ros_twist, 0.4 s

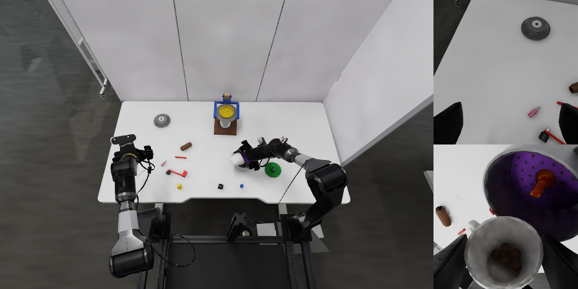R 287 -62 97, 16 60 -78, -73 -46 -50, 63. L 238 370 247, 65 18 -74, 26 -97 -1, 84. Camera -151 46 1043, 47 0 -88, 2 -100 1

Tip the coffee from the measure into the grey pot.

right_twist: {linear: {x: 0.015, y: -0.025, z: -0.007}, angular: {x: 0.56, y: 0.35, z: 0.02}}
right_gripper: {position: 0.023}
left_twist: {linear: {x: 0.000, y: 0.000, z: 0.000}, angular: {x: 0.00, y: 0.00, z: 0.00}}
left_gripper: {position: 0.084}
